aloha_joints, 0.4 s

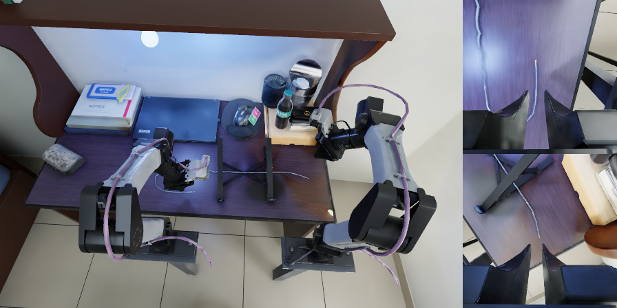R joints -13 80 69 -65 -38 -69, 277 -235 175, 31 56 -77, 87 -50 -1, 15. L joints 1 73 41 -56 25 86, 185 211 62, 3 -43 -90, -100 -8 1, 21. Camera -152 29 854, 52 2 -86, 5 -100 1
[0.009, 1.269, 0.707, -0.985, 0.442, 1.493, 0.25, -0.228, 1.404, 1.199, -1.141, -0.659, -1.203, 0.18]

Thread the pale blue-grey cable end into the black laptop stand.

[0.019, 1.315, 0.649, -0.887, 0.444, 1.508, 0.25, -0.228, 1.404, 1.199, -1.141, -0.659, -1.203, 0.18]
